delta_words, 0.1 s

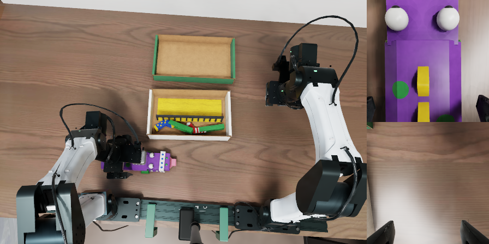R 297 772 332, 0 97 24, 100 0 -4, 56. L -165 889 156, 42 91 -3, -3 -2 -100, 89. Camera 925, 1 95 31, 100 -1 0

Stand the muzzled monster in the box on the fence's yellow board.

R right 0 tipaway 0 open 1 L right 0 tipaway 0 close 40
